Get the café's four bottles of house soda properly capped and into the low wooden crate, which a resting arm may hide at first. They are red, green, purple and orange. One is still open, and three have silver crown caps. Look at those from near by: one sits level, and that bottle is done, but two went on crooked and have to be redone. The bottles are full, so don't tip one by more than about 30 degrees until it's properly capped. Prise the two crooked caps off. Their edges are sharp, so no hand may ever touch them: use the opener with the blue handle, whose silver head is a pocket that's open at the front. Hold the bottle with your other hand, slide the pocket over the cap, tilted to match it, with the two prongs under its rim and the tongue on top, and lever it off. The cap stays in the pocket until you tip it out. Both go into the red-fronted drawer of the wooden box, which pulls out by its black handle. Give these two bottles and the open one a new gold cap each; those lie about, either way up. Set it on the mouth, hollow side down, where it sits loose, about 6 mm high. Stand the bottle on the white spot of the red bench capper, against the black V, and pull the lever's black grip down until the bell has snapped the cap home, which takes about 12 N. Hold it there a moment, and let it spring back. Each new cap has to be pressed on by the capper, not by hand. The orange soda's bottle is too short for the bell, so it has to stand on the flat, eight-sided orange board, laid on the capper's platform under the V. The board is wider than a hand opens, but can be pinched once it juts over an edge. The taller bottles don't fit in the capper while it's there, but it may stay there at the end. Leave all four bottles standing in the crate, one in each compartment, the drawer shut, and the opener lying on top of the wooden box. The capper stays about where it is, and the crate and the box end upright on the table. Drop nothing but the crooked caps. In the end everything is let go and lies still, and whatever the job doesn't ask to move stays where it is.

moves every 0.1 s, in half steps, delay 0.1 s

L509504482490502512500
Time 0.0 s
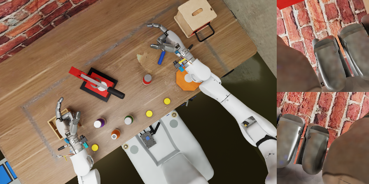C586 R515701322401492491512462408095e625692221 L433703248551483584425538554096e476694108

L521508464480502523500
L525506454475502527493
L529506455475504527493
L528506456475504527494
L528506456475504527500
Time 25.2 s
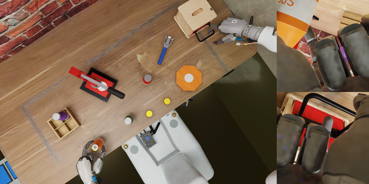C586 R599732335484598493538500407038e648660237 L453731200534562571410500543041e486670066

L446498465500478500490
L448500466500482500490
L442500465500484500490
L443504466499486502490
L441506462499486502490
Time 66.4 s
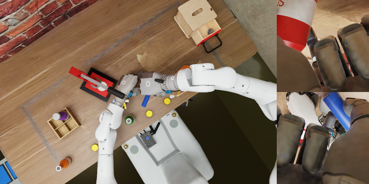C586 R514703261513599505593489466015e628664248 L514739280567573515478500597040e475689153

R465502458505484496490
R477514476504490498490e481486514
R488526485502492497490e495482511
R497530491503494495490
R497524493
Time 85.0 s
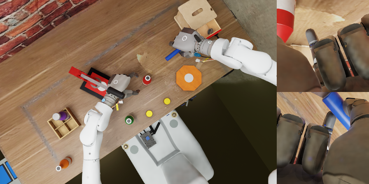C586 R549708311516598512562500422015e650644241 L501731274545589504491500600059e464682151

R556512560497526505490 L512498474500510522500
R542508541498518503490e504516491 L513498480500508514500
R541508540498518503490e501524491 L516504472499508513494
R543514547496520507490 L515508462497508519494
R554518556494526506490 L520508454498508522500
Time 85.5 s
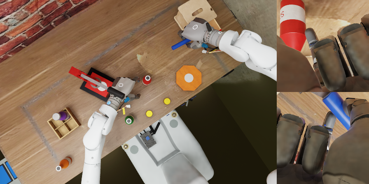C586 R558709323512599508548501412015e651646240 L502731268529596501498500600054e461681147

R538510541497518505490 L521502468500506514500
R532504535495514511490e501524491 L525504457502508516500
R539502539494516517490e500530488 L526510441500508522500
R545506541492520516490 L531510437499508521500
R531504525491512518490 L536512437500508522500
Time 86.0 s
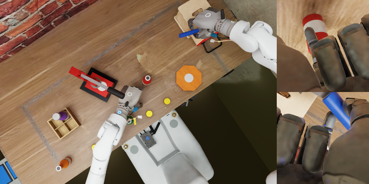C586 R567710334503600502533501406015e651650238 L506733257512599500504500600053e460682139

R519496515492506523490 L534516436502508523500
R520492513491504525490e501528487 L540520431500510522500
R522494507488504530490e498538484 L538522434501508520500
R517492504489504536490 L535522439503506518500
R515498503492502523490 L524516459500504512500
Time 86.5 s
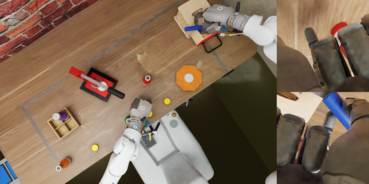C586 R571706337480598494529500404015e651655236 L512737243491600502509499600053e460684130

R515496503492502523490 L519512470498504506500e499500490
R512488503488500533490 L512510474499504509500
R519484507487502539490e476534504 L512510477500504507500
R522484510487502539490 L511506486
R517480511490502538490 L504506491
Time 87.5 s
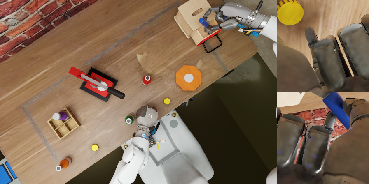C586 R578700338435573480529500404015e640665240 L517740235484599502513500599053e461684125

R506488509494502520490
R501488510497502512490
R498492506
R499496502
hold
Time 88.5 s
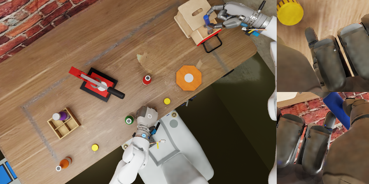C586 R579698339427565478529500404015e634663245 L516740235484599502513500599053e461684125

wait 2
R492502497505500484490
R484502495511500469490
R485508483513498458490
R489516481509498456490
R489514488510498459490
R491510496512498460490
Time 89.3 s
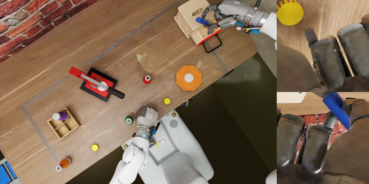C586 R575698339447583484528500404015e646661237 L516740235484599502513500599053e461684125

R493512507512500460490
R493512515512500460490
R494514525513498461490
R495510530513498461490
R496510536512500463490
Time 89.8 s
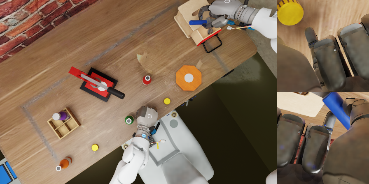C586 R574704342480598493528499404015e648655239 L516740235484599502513500599053e461684125

R492508538514498464490
R489514547514498464490
R488518552513498465490
R488508537507500481490
R489506531505500492490
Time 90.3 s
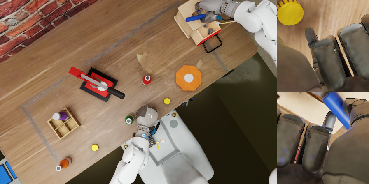C586 R574710352511599503529499404015e639654246 L516740235484599502513500599053e461684125

R497512534504500493490
R498518532503500492490
R494510527
R495506523502500497490
R498504518
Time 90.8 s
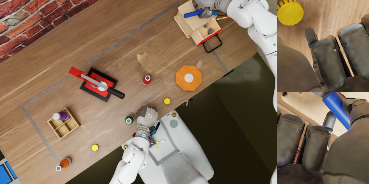C586 R574713359517598505529500404015e632654250 L516740235484599502513500599053e461684125

R497504515502500497490
R499506516
R497506515
R500506514499500497490
R499502509
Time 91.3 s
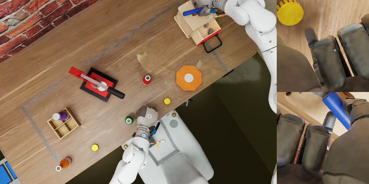C586 R574715362520598506529500404015e628654252 L516740235484599502513500599053e461684125

R497498505
hold
hold
hold
R502506501
R500512500502502501490
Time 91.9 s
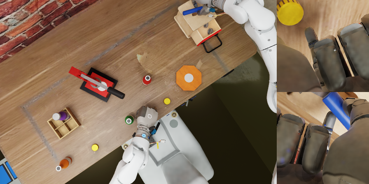C586 R573715363520598506529500404015e626654253 L516740235484599502513500599053e461684125

R500516500
R499518497
R500516500
R501518498
R503516499
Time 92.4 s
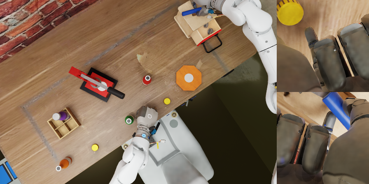C586 R573718363520598507528501404015e626655253 L516740235484599502513500599053e461684125

R503514499
R501512498
R501510498
R501510498
R501512498
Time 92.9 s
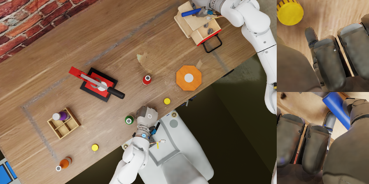C586 R573720363520598507528501404015e625655253 L516740235484599502513500599053e461684125

R502512497
R500500500
hold
hold
hold
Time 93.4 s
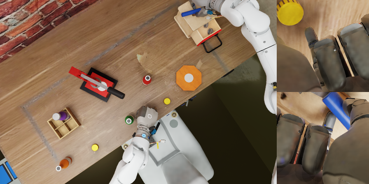C586 R573720363520598506528501404015e625655253 L516740235484599502513500599053e461684125

hold
R500500500502500501521
R500498500502500501521
R500498500500500500515
hold
R504472498
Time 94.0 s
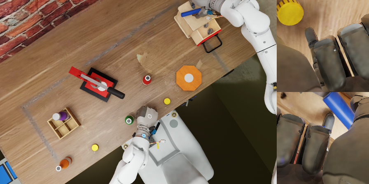C586 R573720363520598507528501404030e626655252 L516740235484599502513500599053e461684125

R506448494501498503500
R522452476505492508500
R544476454506488513500
R556502446503488509500
R561516442502488508500
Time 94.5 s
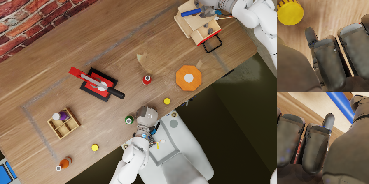C586 R576710358512599511534506406030e636653248 L516740235484599502513500599053e461684125

R556520439503486509500
R560524441503488507500
R561530439501488506500
R557530437500488507500e552484453
R559530438500490504500e544492454
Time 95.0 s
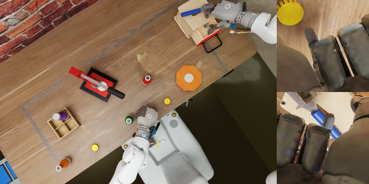C586 R588712345500599516544514411031e653648237 L516740235484599502513500599053e461684125

R558536440500490507500
R559540438500490507500
R558542440500492504500
R552548441498492503496e523538457
R549554446498494503500e517556459
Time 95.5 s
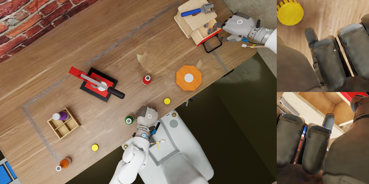C586 R599717332492598518551520416030e661646228 L516740235484599502513500599053e461684125

R540548457500498507500
R523524475
R519526481
R514528485e498528489
R514530485e496530488
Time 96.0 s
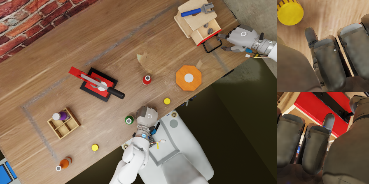C586 R606727324489598518552521417029e664654221 L516740235484599502513500599053e461684125

R508520491
R505510496
R505512496
R507514493
R507516493
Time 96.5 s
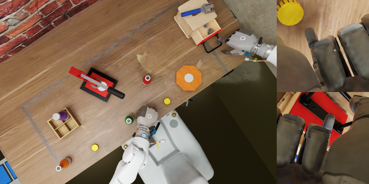C586 R608731322489598518552521417029e664658219 L516740235484599502513500599053e461684125

R508516491
R507514493
R503508495
R502504497
R501504498
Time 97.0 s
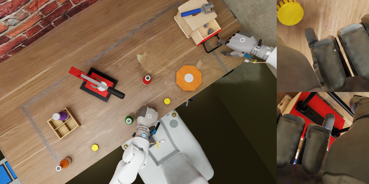C586 R609733321489598518552521417029e664659218 L516740235484599502513500599053e461684125

R501504498e496508500
hold
hold
R501494503
hold
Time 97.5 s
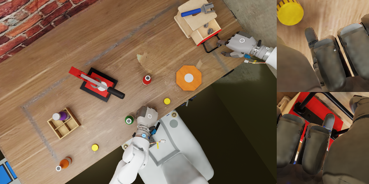C586 R609734321489598518552521417029e664660218 L516740235484599502513500599053e461684125

hold
hold
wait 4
R483510508
R469522515
R476536515
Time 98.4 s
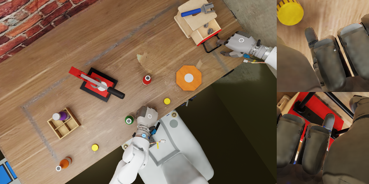C586 R608735321489598518552521417029e663660219 L516740235484599502513500599053e461684125

R488540511
R490528520
R483510527
R477492540
R476488541
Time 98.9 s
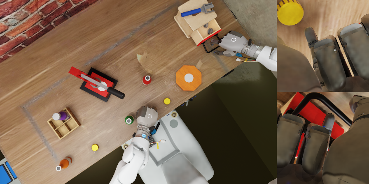C586 R604742325489598517552520417029e657664224 L516740235484599502513500599053e461684125

R475488543
R471484545
R470486550
R467488555
R466488552
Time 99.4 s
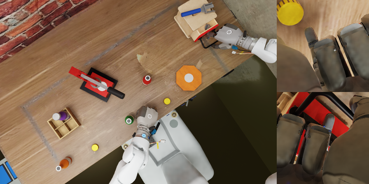C586 R599742334490598517552520417029e649665232 L516740235484599502513500599053e461684125

R467484548
R472486539
R477488535
R491490513
R504490493
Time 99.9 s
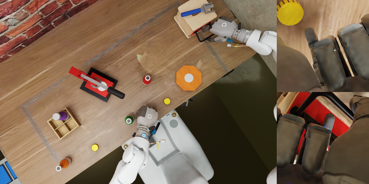C586 R593741342489598517552520417029e640665240 L516740235484599502513500599053e461684125

R515494481
R520498477
R517504485
R510506492
R507482497
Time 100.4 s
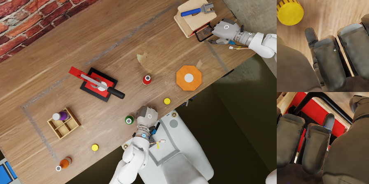C586 R595740338489598518552521417029e645665236 L516740235484599502513500599053e461684125

R507458497
R509446497
R509450494
R508472495
R506492499
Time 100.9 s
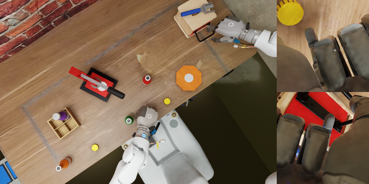C586 R596730337488598518552521417029e650663233 L516740235484599502513500599053e461684125

R506502499
hold
hold
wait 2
L503514509
L510530518
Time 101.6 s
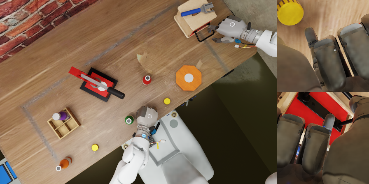C586 R597730337489598518552521417029e651662233 L517740235484599502512500599052e461684125

L509538513
L504536505
L499520502499500502460
L501510498499500502460
L502502501500500500471
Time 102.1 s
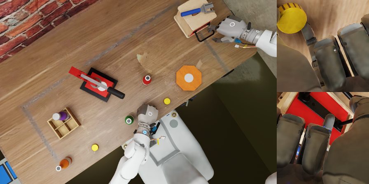C586 R597730337489598518552521417029e651662233 L517747237483599502512500599032e463687127

L501502498500500500471
L501502498500500500471
L501484498
L501466498
L501452503
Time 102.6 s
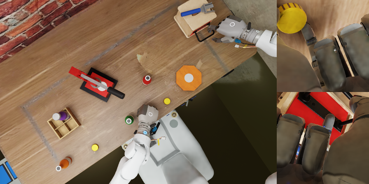C586 R597730337489598518552521417029e651662233 L518746236483599501512501599032e463686127

L497448508
L497466508
L497484508
L498496503
L498496503
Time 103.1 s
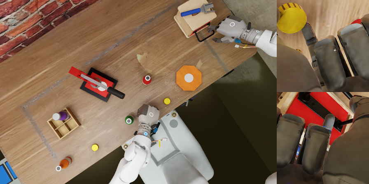C586 R597730337489598518552521417029e651662233 L518739237483599502513500599032e462685127

L498496503
L498496503
L498496503
L498496503
L499496502
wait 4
L488468478500504500490
L476436456500506500490
L458418451502510501490
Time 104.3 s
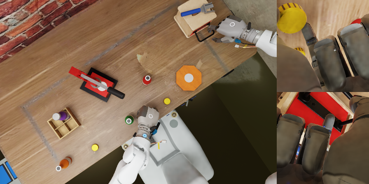C586 R597730337489598518552521417029e651662233 L516735233484599501514501599032e459682125

L452418452503512502490
L439422458505512503490
L436426459503512502490
L441450474502510504490
L452472490502506504490
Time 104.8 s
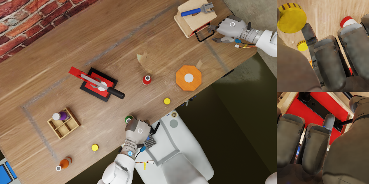C586 R597730337489598518552521417029e651662233 L504717221484599503524501597032e448663113

L468488494502504501490
L472492496e501492487
L479494496500504500490e504502491
L481498497
L481498500
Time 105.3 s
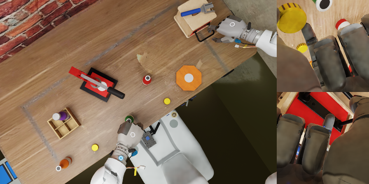C586 R597730337489598518552521417029e651662233 L498714219484599505528500596032e447657109

L483498496500502500490
L484498495
L486500496e506510494
L491500499e507516497
hold
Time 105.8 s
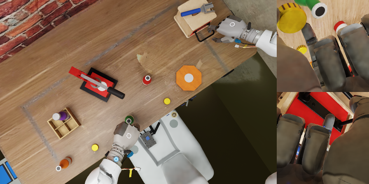C586 R597730337489598518552521417029e651662233 L494713218484598505529500596032e447656108

hold
hold
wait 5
L497500519
L493500536
L494498532
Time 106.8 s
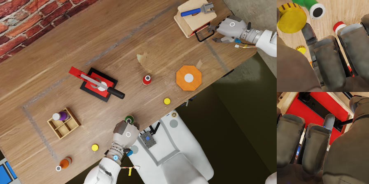C586 R597730337489598518552521417029e651662233 L494713221484599505529500596032e447659109

L493500526
L494500525502500501490
L495500526
L497500519
L496500517
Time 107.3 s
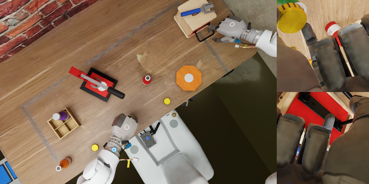C586 R597730337489598518552521417029e651662233 L492713227484598506529499596032e448663115

L496504514
L497508512
L500510504
L501510503
L500506500
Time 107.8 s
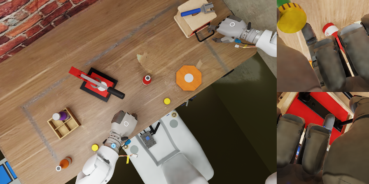C586 R597730337489598518552521417029e651662233 L492714230483598506529499596032e448665118

L501504498
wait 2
L501504498
L501508498
L500510500
L500508500
